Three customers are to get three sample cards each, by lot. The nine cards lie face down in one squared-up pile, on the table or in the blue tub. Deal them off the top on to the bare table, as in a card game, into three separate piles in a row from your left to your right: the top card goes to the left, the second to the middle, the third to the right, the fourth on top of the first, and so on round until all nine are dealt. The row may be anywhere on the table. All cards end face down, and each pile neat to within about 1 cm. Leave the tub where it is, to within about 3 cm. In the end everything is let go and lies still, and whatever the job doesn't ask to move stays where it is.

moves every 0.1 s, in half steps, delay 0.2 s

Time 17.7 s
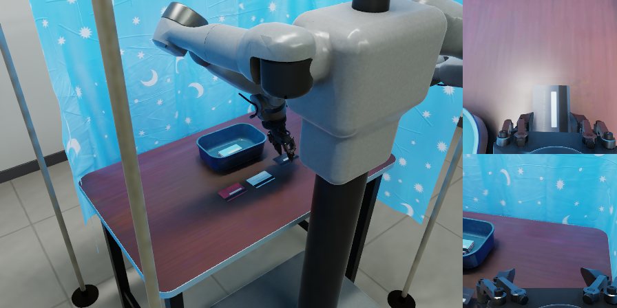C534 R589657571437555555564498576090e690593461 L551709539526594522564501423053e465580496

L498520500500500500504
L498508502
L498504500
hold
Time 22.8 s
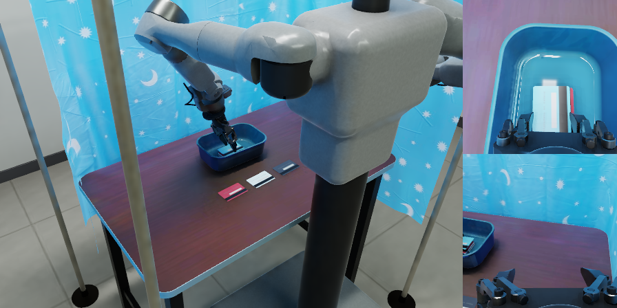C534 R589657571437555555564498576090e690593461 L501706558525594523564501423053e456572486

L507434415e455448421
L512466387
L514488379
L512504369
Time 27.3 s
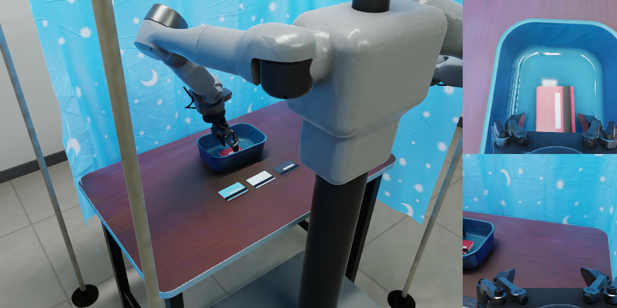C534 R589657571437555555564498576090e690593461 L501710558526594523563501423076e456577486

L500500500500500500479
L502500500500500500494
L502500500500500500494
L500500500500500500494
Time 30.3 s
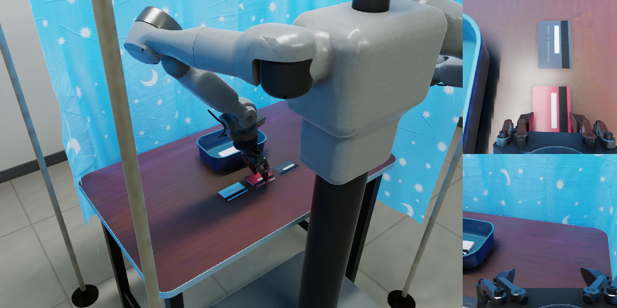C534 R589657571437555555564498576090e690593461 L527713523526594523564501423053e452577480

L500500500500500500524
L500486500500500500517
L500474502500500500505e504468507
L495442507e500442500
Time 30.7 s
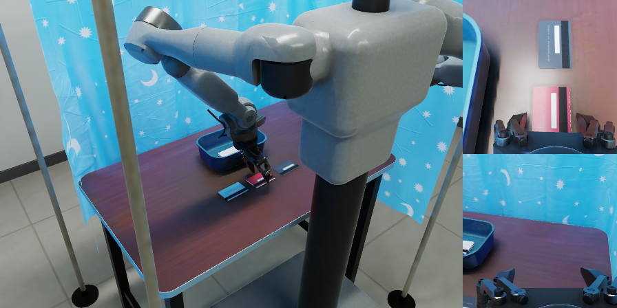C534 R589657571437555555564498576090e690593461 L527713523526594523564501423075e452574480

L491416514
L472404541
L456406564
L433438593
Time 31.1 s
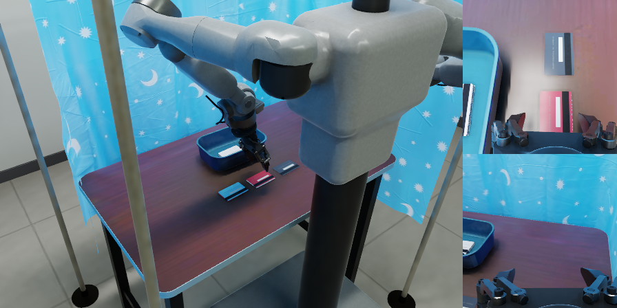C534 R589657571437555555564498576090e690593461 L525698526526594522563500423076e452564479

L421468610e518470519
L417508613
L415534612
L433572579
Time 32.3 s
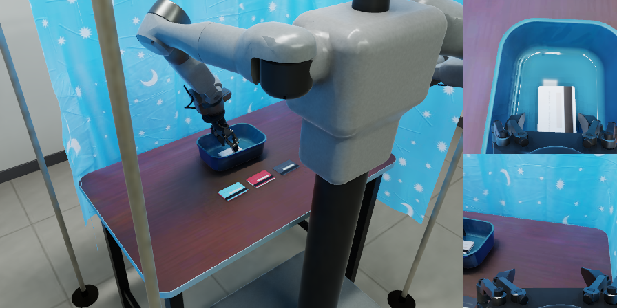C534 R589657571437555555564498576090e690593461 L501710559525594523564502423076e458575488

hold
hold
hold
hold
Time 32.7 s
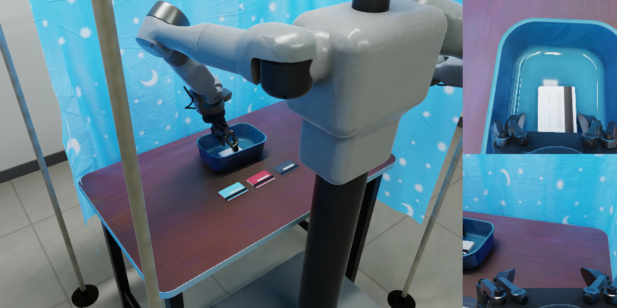C534 R589657571437555555564498576090e690593461 L501711559525594523564502423076e457576488

hold
L500500500500500500470
L500500500500500500470
L500500500500500500479
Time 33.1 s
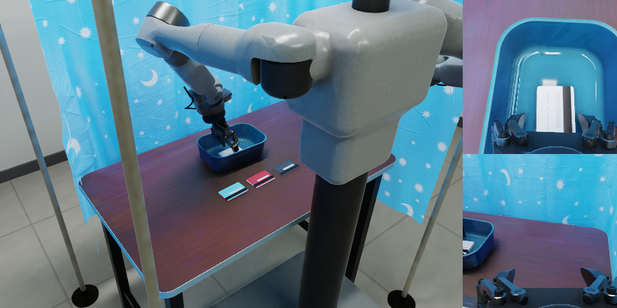C534 R589657571437555555564498576090e690593461 L501711558526594523564501423068e457576488

L500500500500500500494
L500500500500500500494
L500500500500500500494
L500488500500500500504
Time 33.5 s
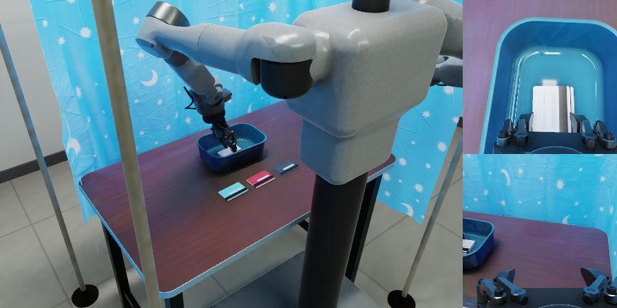C534 R589657571437555555564498576090e690593461 L501711558526594523564501423053e457575487

L500476500
L512444500
L524420495
L556416484e485452477
L582424471e490460482
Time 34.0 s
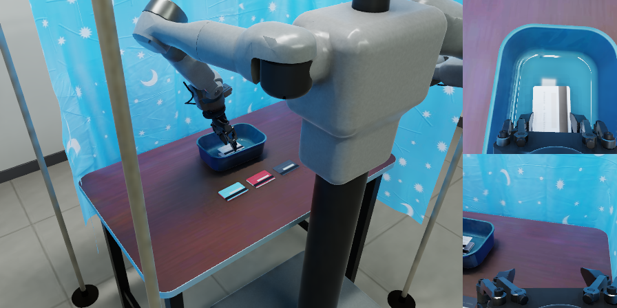C534 R589657571437555555564498576090e690593461 L503702557525594522564501423053e456571486

L614450458
L620472457
L622494450
L624504448e528508539
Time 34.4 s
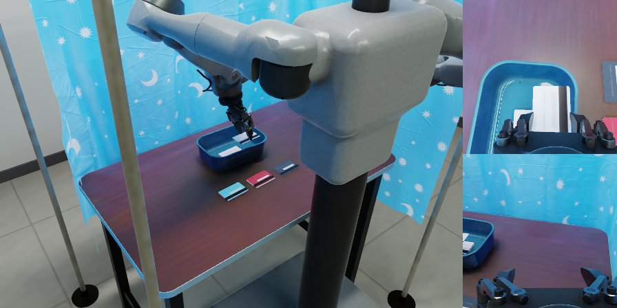C534 R589657571437555555564498576090e690593461 L520691551524594524565502424053e455566485

L617528451e539520549
L605550454
L574576462
L554590473
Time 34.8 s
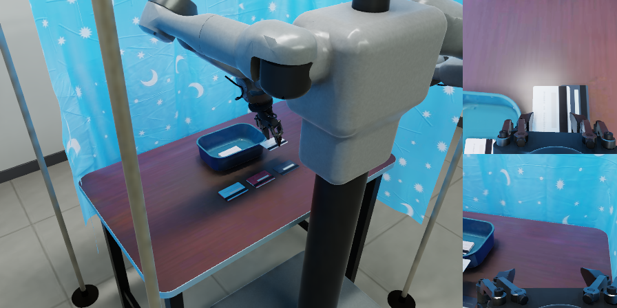C534 R589657571437555555564498576090e690593461 L543696543525594524564502423053e461571492

L522578489
L507560496
L498536502
L498520500
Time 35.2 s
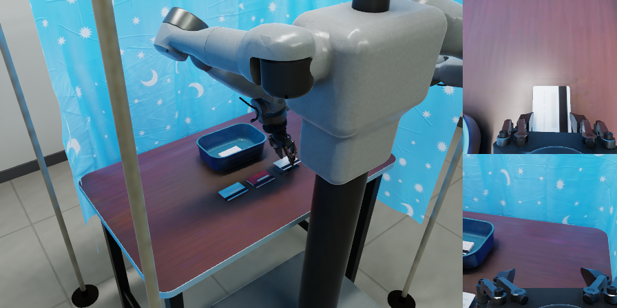C534 R589657571437555555564498576090e690593461 L550711539526594523563501423053e466582496

L500508502
L500502502
hold
hold
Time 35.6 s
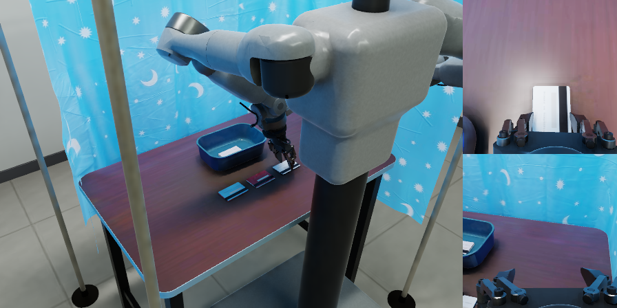C534 R589657571437555555564498576090e690593461 L550713539526594522564501423053e467585497

L498500502500500502524
L500500502500500502524
L500488500500500500517
L496476501
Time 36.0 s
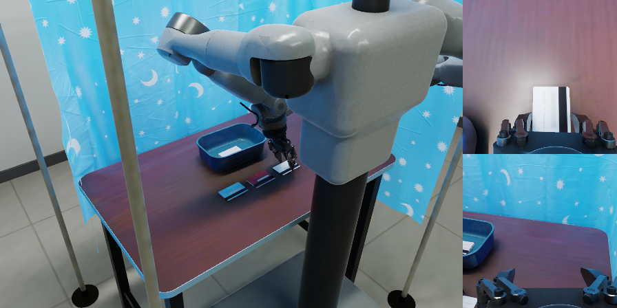C534 R589657571437555555564498576090e690593461 L551713539525594523564501423072e466584496

L491444504
L487418507
L461406518
L438408525e476400472
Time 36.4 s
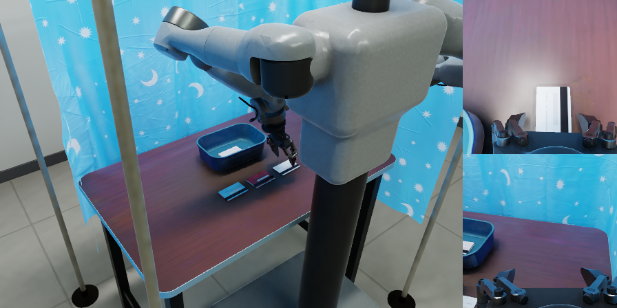C534 R589657571437555555564498576090e690593461 L548704540525594523564501423076e464577495

L408436537e479412470
L392464543
L377490546
L376498552
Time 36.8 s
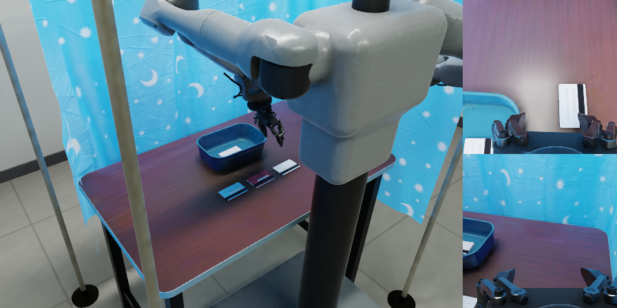C534 R589657571437555555564498576090e690593461 L535691545527594522563501422076e460563490

L381524549
L385542546
L415570532
L437588523
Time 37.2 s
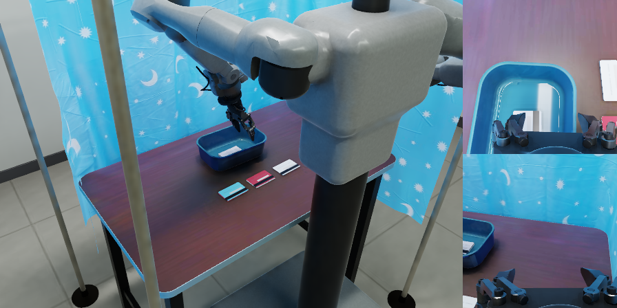C534 R589657571437555555564498576090e690593461 L512693554526594523563501422076e457561486

L471580508e499574504
L484562503e495566497
L499534504
L501516504
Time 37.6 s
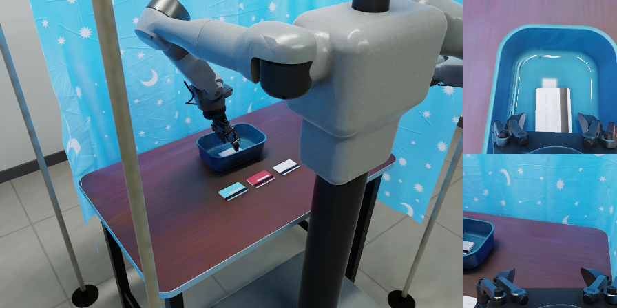C534 R589657571437555555564498576090e690593461 L501708558525594523563502422076e457572488

L503504504
hold
hold
hold
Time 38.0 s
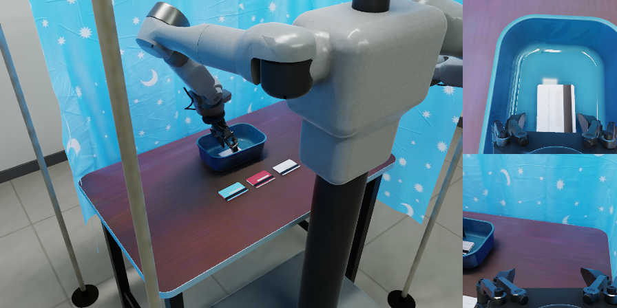C534 R589657571437555555564498576090e690593461 L501712558525594523564501423076e457576488

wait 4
L500500500500500500471
L500500500500500500471
L500500500500500500479
L500500500500500500494
L500500500500500500494
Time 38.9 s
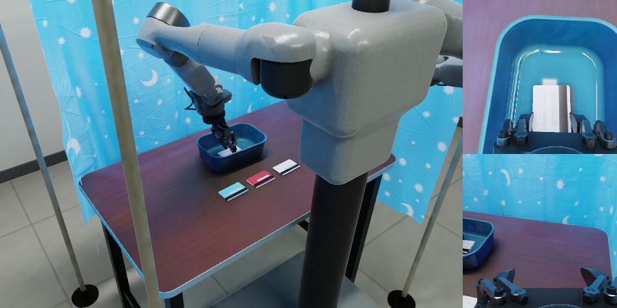C534 R589657571437555555564498576090e690593461 L501712558525594523564501423053e457577488

L500500500500500500494
L500488500500500500504
L500474498
L500442490
L500420482
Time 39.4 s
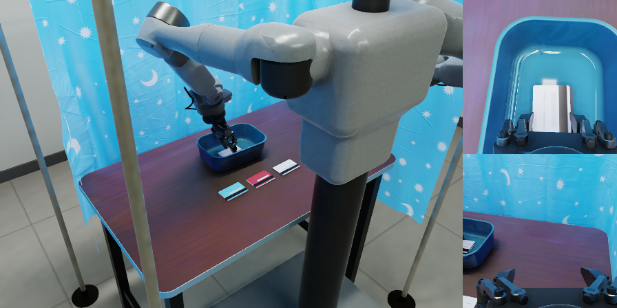C534 R589657571437555555564498576090e690593461 L501710558525594523564501423053e457575487

L504414450e461440441
L506418419e455438421
L510446392
L512470381
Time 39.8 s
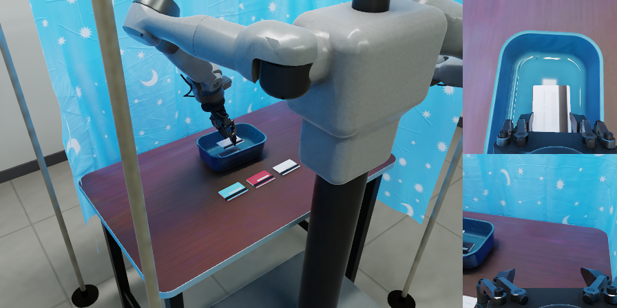C534 R589657571437555555564498576090e690593461 L501696551525594523564502423053e451565479

L511496367
L512502369
L511526377
L511548385
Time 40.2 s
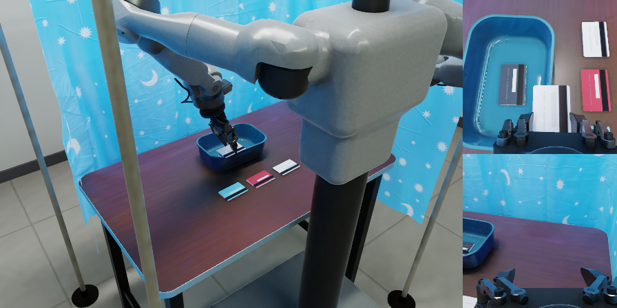C534 R589657571437555555564498576090e690593461 L502691528525594524564502423053e444559462

L510574412
L509590437
L501578467
L497562484
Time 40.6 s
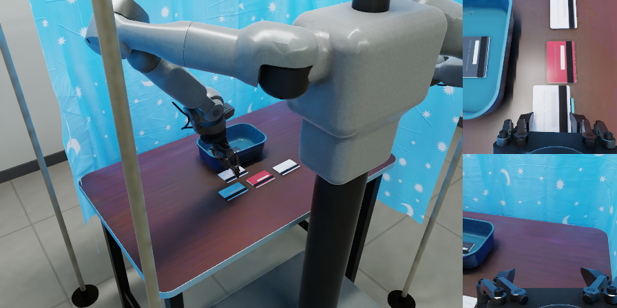C534 R589657571437555555564498576090e690593461 L504702509526594523563502423053e441564452

L495536497
L496520499
L496506501
hold
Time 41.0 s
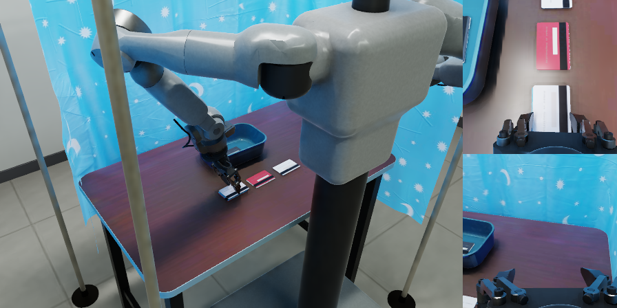C534 R589657571437555555564498576090e690593461 L504712506526594522564501423053e441571455

hold
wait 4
L498500500500500500524
L498500500500500500524
L498488500500500500518
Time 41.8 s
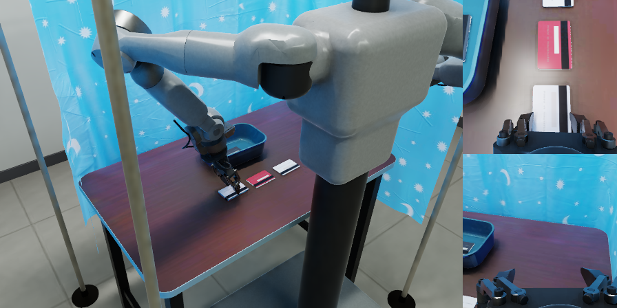C534 R589657571437555555564498576090e690593461 L504713506526594523564501423055e441572455

L500474500500500500505
L502444508
L503420516
L500410551
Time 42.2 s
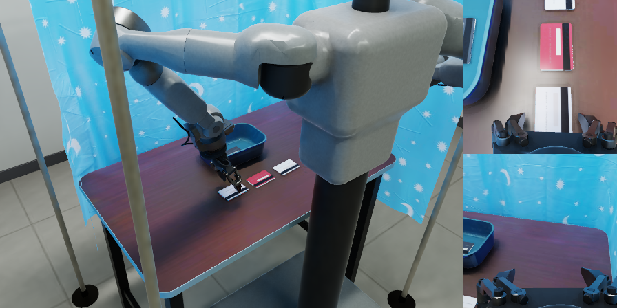C534 R589657571437555555564498576090e690593461 L503709506525594523564502423076e441569454

L502410577
L498436609
L491464626
L488490631
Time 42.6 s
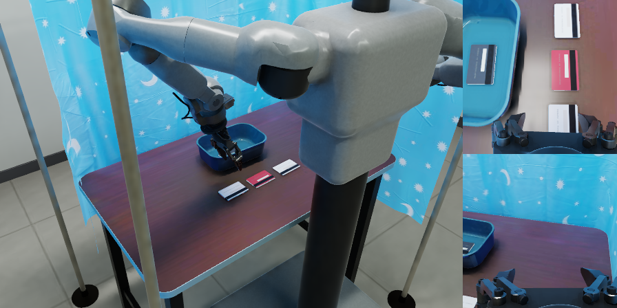C534 R589657571437555555564498576090e690593461 L504692517526594522564500423076e442560455

L490502629
L491528622
L490548619
L491576586
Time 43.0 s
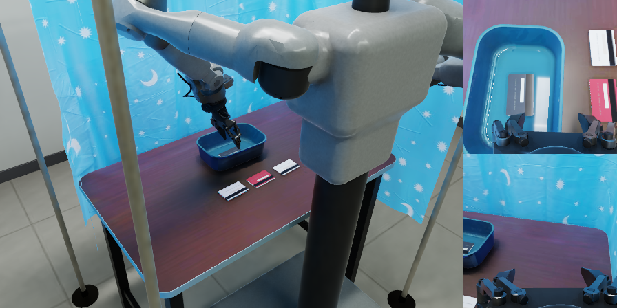C534 R589657571437555555564498576090e690593461 L502691545526594523563501422076e449562473

L492590561
L495582527
L496564511
L496536503
